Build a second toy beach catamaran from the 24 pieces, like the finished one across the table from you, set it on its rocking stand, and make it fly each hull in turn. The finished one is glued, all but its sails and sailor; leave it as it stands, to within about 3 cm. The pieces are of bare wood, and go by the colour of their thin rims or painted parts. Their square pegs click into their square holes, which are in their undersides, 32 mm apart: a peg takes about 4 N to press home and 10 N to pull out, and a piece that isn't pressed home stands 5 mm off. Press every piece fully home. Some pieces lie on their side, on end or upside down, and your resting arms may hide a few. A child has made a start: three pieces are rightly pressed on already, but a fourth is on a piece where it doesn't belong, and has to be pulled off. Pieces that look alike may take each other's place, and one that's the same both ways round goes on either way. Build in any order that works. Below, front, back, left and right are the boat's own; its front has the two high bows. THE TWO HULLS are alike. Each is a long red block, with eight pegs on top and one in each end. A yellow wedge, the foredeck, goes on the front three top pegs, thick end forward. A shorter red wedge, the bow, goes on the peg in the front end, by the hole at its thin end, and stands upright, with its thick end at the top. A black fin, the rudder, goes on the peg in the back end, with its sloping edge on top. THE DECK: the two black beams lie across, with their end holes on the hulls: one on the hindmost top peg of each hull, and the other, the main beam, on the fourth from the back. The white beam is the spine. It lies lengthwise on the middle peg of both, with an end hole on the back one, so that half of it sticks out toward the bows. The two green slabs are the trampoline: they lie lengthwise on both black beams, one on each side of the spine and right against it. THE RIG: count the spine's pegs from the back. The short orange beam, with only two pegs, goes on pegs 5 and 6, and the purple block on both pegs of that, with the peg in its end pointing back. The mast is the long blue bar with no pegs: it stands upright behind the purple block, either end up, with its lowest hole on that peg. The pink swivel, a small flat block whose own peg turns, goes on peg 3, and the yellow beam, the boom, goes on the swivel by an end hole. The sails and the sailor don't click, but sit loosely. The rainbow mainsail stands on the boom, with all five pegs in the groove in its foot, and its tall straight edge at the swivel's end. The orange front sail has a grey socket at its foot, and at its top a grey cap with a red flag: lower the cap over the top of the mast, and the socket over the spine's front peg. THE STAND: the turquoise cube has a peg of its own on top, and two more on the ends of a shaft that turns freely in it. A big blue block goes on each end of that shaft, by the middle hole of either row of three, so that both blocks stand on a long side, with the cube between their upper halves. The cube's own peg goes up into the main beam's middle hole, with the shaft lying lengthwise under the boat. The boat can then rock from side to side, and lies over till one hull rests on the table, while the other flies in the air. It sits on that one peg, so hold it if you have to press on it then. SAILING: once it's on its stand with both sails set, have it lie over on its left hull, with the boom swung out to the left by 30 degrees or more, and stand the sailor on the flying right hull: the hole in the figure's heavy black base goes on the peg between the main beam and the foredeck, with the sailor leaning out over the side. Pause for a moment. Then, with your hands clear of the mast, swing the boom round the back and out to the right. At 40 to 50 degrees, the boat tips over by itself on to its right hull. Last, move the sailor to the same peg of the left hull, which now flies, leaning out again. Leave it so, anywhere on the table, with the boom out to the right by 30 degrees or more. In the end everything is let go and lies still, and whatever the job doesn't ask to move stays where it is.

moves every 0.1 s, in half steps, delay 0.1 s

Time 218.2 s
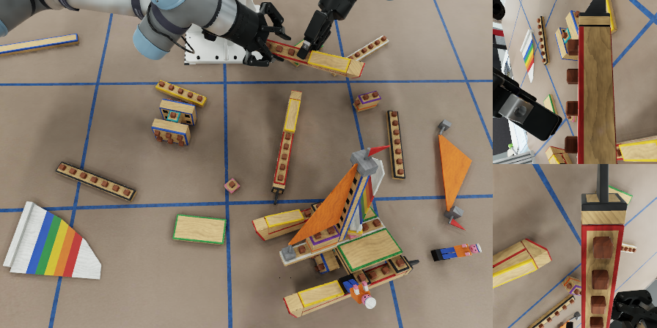C566 R529645392576562517529443577048 L539650390452560436537580547044

R549546518
R543536516
R529524511
R520514507
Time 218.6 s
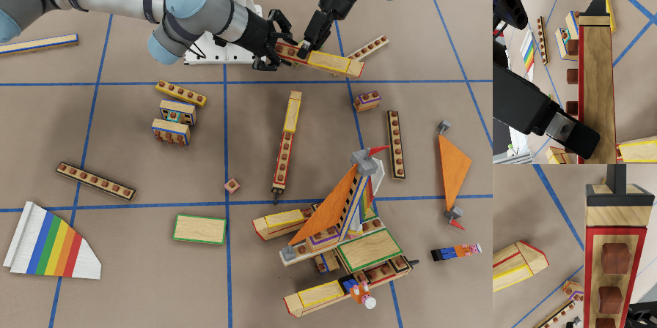C566 R535650394576562517529444578048 L539650390452560436537580547044

R512506505
R506502504
R504500504
R502500504
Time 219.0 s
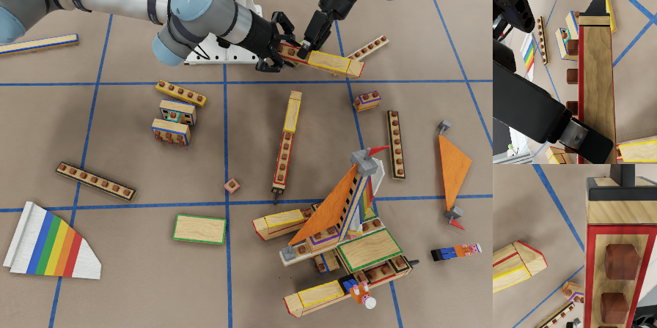C566 R536651395576562517528444578048 L539650390452560436537580547044

hold
hold
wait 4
R500500498500500498460
R500500498500500498460
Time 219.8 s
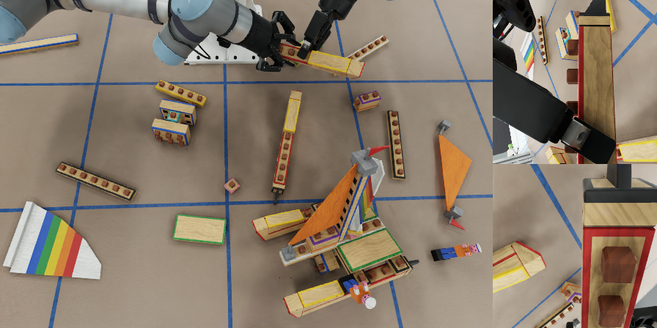C566 R536651395576562518528444578048 L539650390452560436537580547044

R500500498500500498460
hold
R500500498500500500467
R500500500500500500468
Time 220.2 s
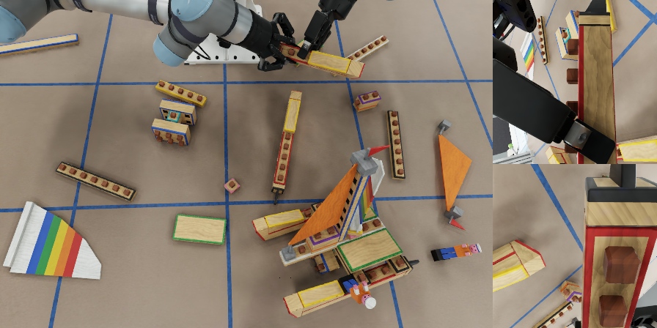C566 R536651395577562518528443578032 L539650390452560436537580547044

R500500500500500500468
R500500500500500502468
hold
hold
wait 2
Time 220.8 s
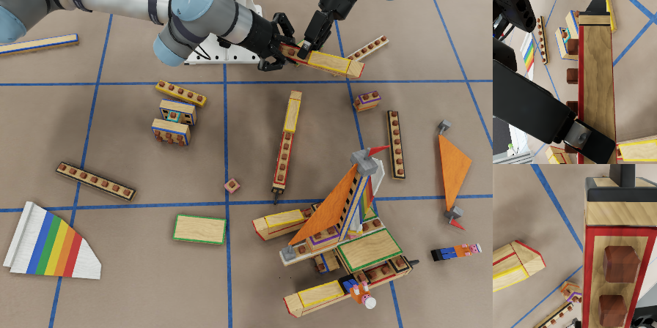C566 R536651395576562518528443578032 L539650390452560436537580547044

hold
hold
hold
hold
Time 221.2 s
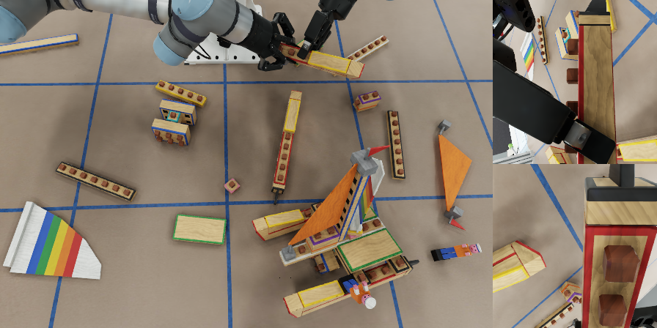C566 R536651395576562518528444578032 L539650390452560436537580547044

L500500500500500500518
L500500502500500500518
L500500500500500500518
L500500500500500500518
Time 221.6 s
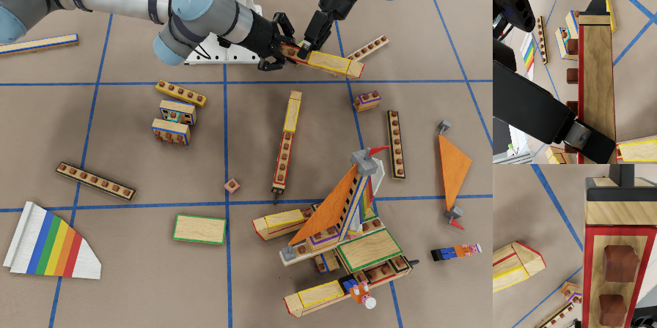C566 R536651395576562518528444578032 L539650390452560436537580547047

L509490512500500500515
L517478525
L538462532504492502500
L556450537508484504500
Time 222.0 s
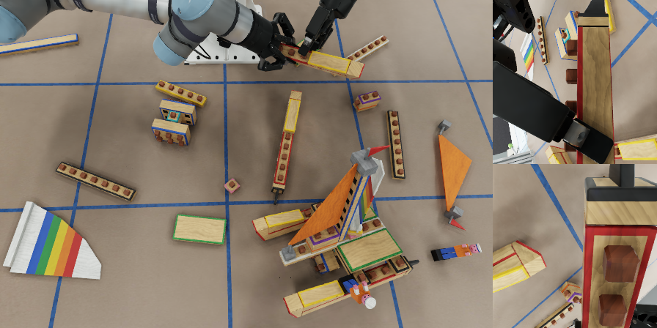C566 R536651395576562518528444578032 L540648392452560436537580547062

L589442512522458509500
L617438490535432516500
L644440461549406522500
L661442440559386527500
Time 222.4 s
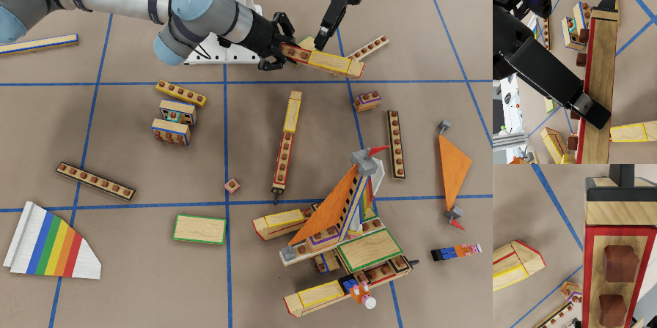C566 R536651395576562518528444578032 L551642393462565434523576561062

L676464427565374529500
L682484423569366529500
R494506492490498502490 L686526421571362532500
R489510483480494505490 L686562421571360532500
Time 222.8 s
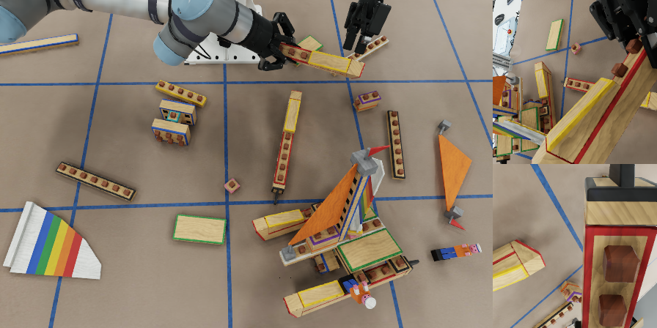C566 R536651395576562517528444578032 L572639384487580441477555580062

R474520463457486512490 L678602425569364531500
R463526448437476517490 L672636426567370529500
R437544437419458524490 L658660430563378529500
R415558428404442531490 L647676433559384527500
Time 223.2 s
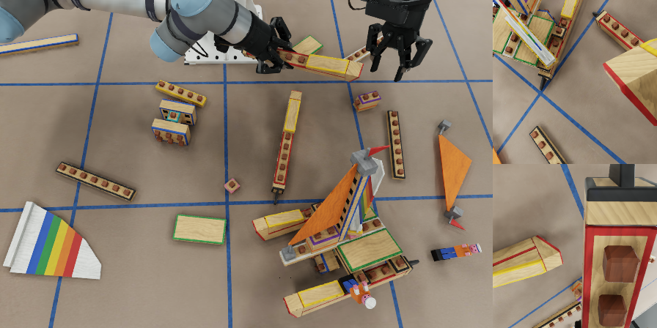C566 R533654390572569510525461589032 L593652375503593464430528566062

R391572433404420533490 L633674438553396525500
R371580436408404538490 L621670444549404522500
R359582441422388538490 L603648451541418520500
R350582447438376539490 L588628458535430516500
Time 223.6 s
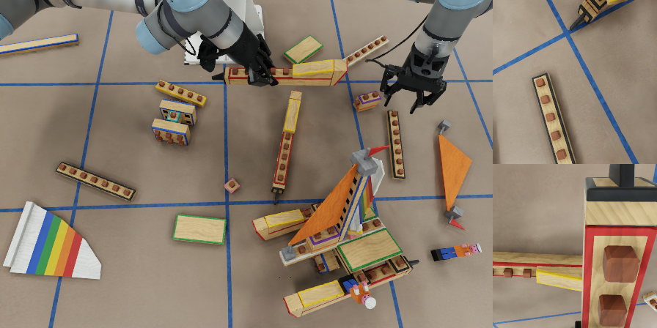C566 R518664381557582503489505599032 L610675367503599489405507530062

R357574439462366536490 L568596467527448511500
R363568429480360535490 L549572476520460509500
R378576416501360526490 L533546484514476507500
R395582405517358519490 L518526491508486504500
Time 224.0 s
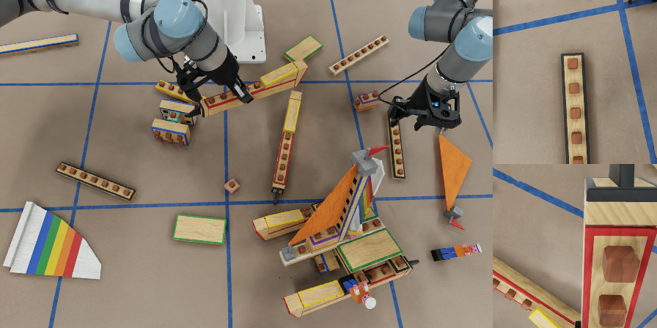C566 R503673375540590516442511581032 L616685364501600498401501513062

R408594413523366511490 L510514494504492502500
R418608422528374503490 L504506496
R435610441526398499490 L502502498
R450612455522420495490
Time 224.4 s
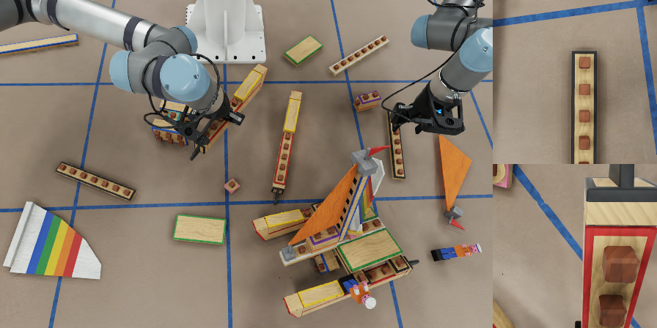C566 R492685365520590539410501543032 L617686363500600500401500510062

R467594472516446495490
R483572485508468496490
R492546492504484496490
R498526496502492498490
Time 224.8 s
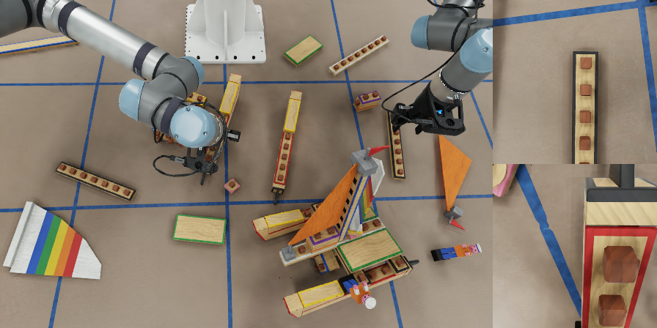C566 R488696362512587548403501522032 L617686363500600500400500510062

R502512500
R504504502
R506500502
R506500502
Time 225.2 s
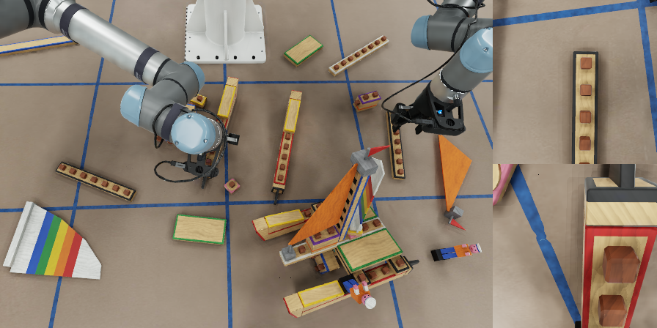C566 R488698362511587548402501521032 L617686363500600500400500510062

R506498502
R504498502
hold
hold
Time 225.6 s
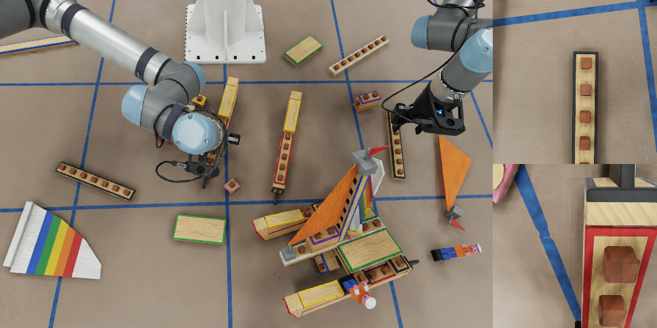C566 R488698362511587548402501521032 L617686363500600500400500510062

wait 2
R498502500 L500514496500500500492
R500504502500498500490 L500526492500500500491
R498508502 L499548486500500500491
R498512500 L499564484
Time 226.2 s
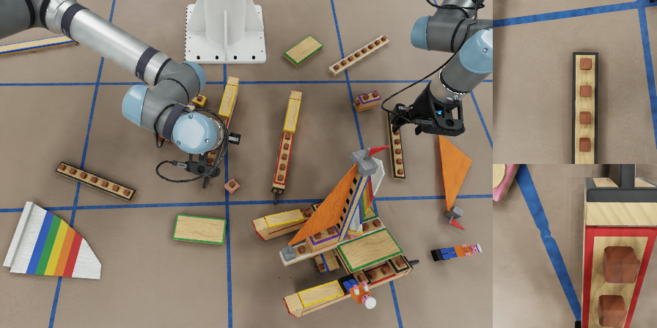C566 R488698362511587548402502520032 L617688362500600500401500510055

R498512500 L499574486
R500512498 L499578488
R500510498 L500568494
R500506498 L500558496
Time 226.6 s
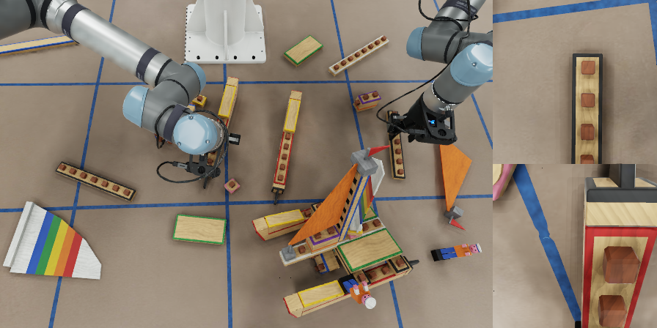C566 R488699362511587549402501520032 L617696361500600500401500510053

R500504500 L500540498
L500526500
L500514500
L500508500
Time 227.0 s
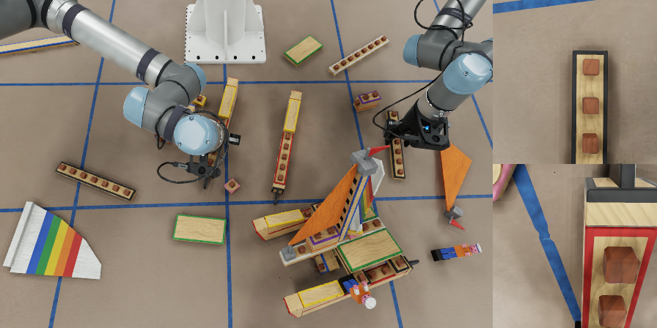C566 R488699362511587548402502520032 L617701360500600500401500510053

hold
hold
hold
hold
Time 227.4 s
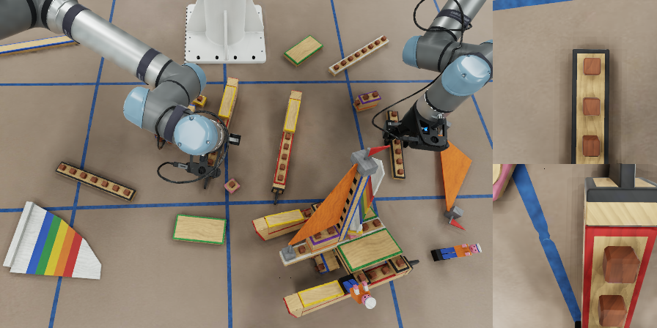C566 R488699362511587548402501520032 L617702360500600500401500510053

hold
R500500498500500500522 L500498500500500500460
R500500498500500500522 L500498500500500500460
R500500498500500500522 L500498500500500500460
R500500500500500500522
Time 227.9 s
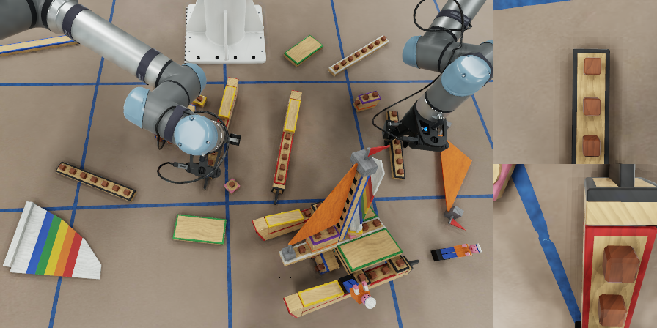C566 R488699362511587548402501520037 L617702361500600500400500510040

R498484492500500500517 L500498500500500500460
R495470484 L500498500500500500468
R492446468498504498500 L500482500500500500468
R490424451496510498500 L500464500500500500468
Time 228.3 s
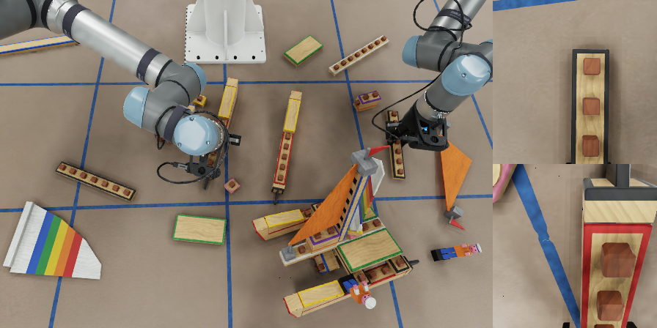C566 R488698361511587548402501520054 L617701360500600500401500510032

R490428449492520498500 L488424499500494500490
R488438449488528497500 L476388499500490500490
R481450447482544497500 L458356500500482500490
R477456443476558497500 L444336499500478500490
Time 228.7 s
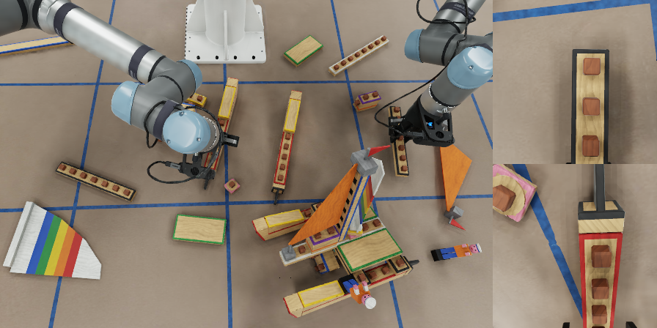C566 R487689355516588544404503528054 L615691360500600500400500508032

R451458432470584501500 L414340500500466500490
R430456422466606502500 L388348498500456500490
R402460421468626504500 L348372497500440500490
R382464422470638507500 L316394495500428500490
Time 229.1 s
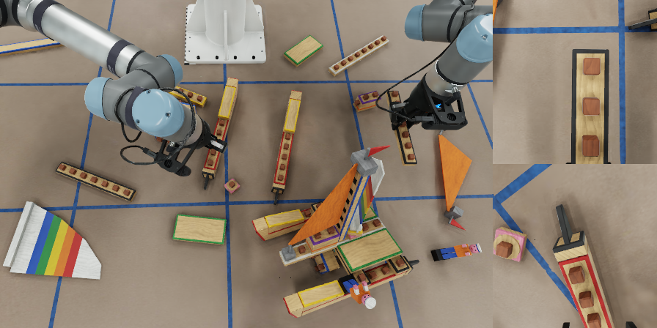C566 R481685347527593524420508559054 L604672360500600500400500492032

R367472429474646505500 L290424494500418500490
R359478437480650505500 L274446495500412500490
R358484449486652501500 L264466494500408500490
R360490461490652500500 L258480496500406500490
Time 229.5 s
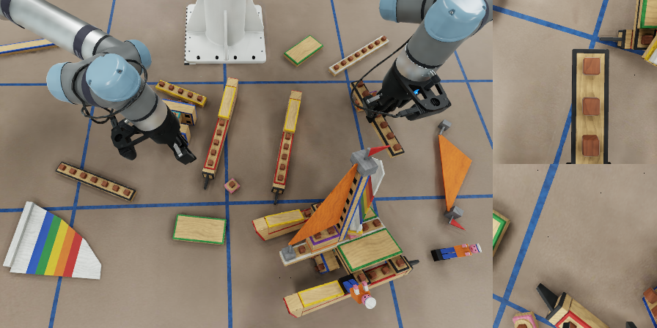C566 R463682338529595493476515596054 L576663359500600500411500454032

R367496471496654496500 L256494496500404500490
R375498480498654492500 L256506496500404500490
R386502488504654490500 L258520494500404500490
R394504493507652486500 L260532494500406500490
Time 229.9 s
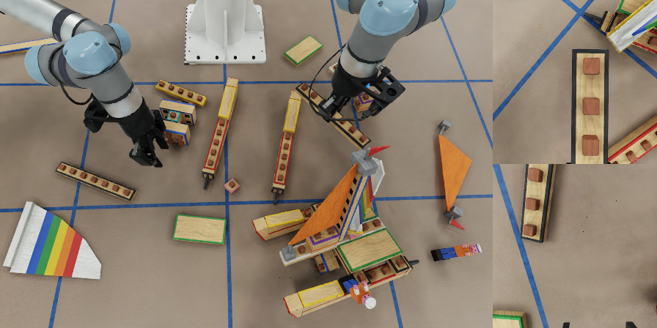C566 R450682335522595477531516594054 L550663358500600500432500427032

R406506497509652484500 L282550495500414500490
R414508502511652483500 L302568496500424500490
R424508504513652483500 L338592498500438500490
R432508507515652481500 L366614499500450500490
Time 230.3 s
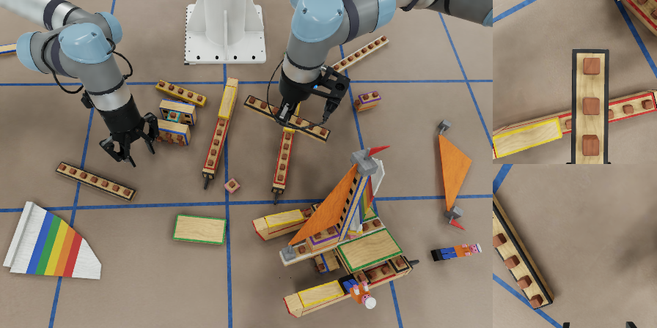C566 R439682334511595470582509557054 L525669357500600500462500408032

R438508507515652481500 L398620499500462500490
R444508507515650481500 L424620500500470500490
R446506503517652481500 L450600502500480500490
R450504502517652481500 L468580502500488500490
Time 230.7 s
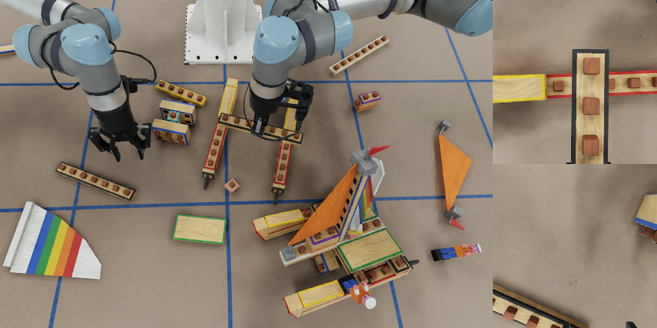C566 R431684335499597474599498489054 L513684357500600500477500403032

R452504500517652481500 L482554503
R450506496517652481500 L490534502
R446506491517652481500 L494518502
R443504487515652483500 L494510502
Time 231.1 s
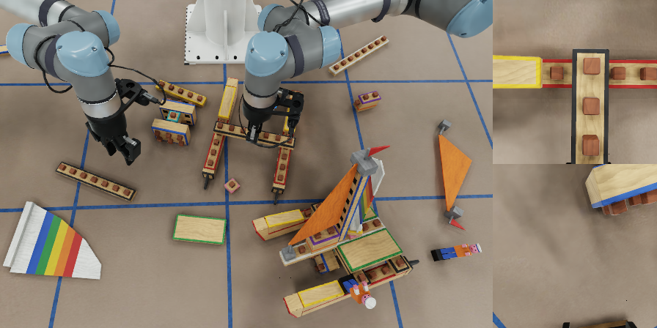C566 R426684335494598482578494438054 L512689357500600500479500402032

R435504481515652483500 L496506502
R427504474515650483500 L496504502
R421504468513642483500 L496504502
R416504464511632483500
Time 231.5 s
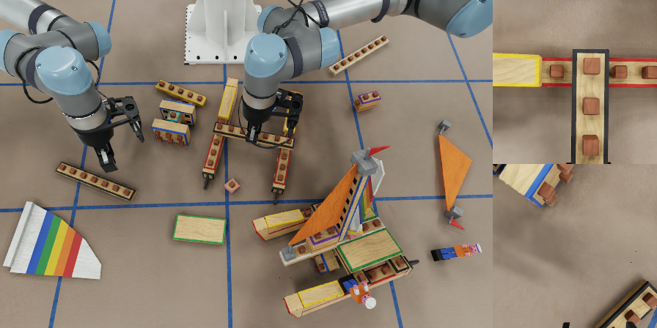C566 R418685333494600493526495404054 L512690357500600500479500402032

R418504462509614484500
R422504464507596486500
R435504469505574488500
R449504475504554492500
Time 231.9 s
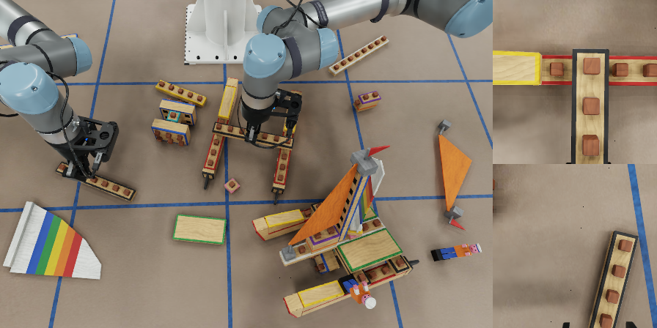C566 R409685328498600498480498402054 L511690357500600500479500402032

R465502484502536494500
R476502491502522496500
R486500495500512498500
R490500498
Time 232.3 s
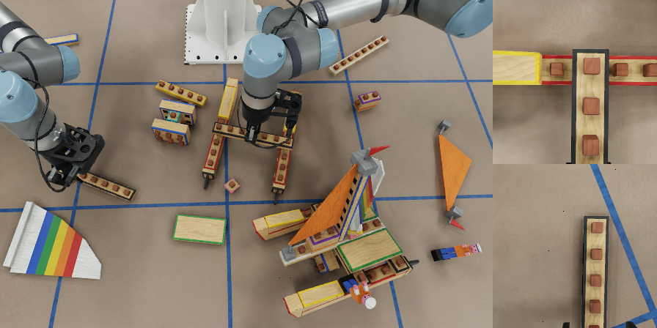C566 R406686326501600499466499406054 L511690357500600500479500402032

R494500500
R494500500
R496500500
hold
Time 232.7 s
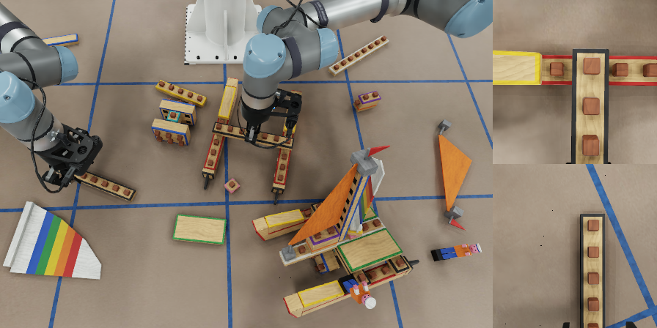C566 R405686326501600499465499406054 L511690357500600500479500402032

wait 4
L500502500
L500506498
L500508498
L500510500
L502510500
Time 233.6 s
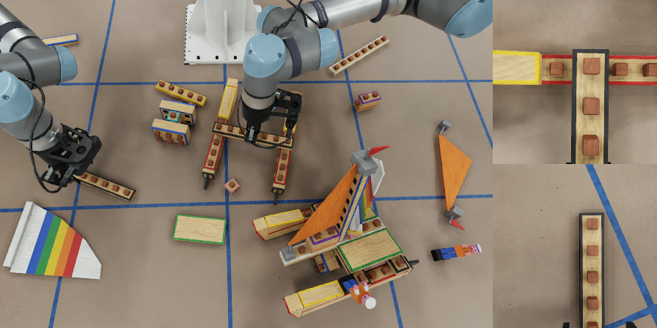C566 R405686326501600499465499406054 L511690357500600500479500402032

L502510500
L502508502
L504510502
L504510504
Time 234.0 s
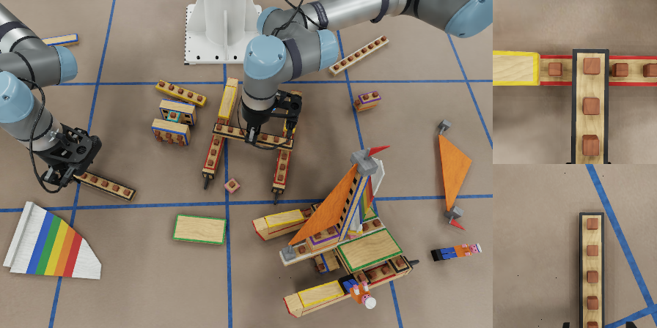C566 R405686326501600499465499406054 L511691357500600500479500402032

L502510504
L500510502
L498512502
L498512502
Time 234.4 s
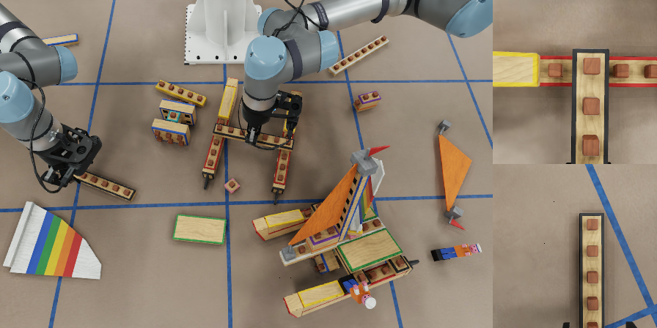C566 R405685326501600499465499406054 L511691357500600500479499402032

L498514502
L498514500
L496512500
L496512502
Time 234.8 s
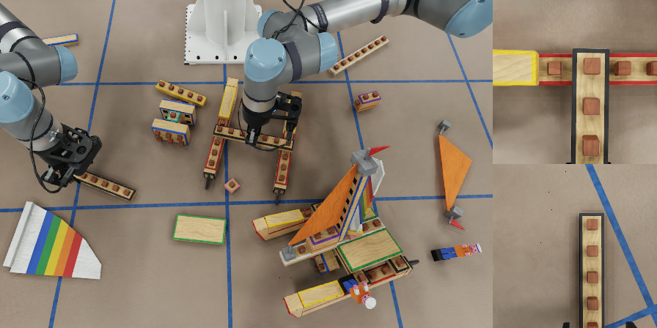C566 R405685326501600499465499406054 L512693357500600500479500402032

L496512502
L498512502
L498512502
L498510502
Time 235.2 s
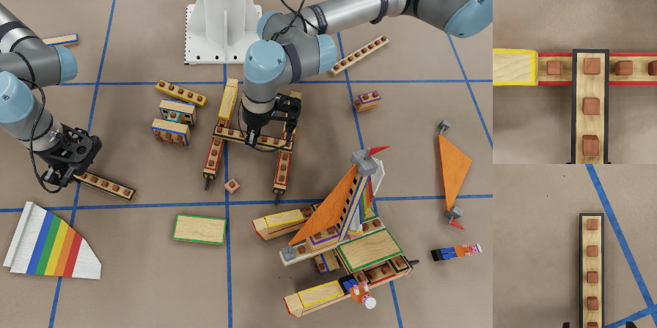C566 R405685326501600499465499406054 L511693356500600500479500402032

L498508502
L500500500
hold
hold
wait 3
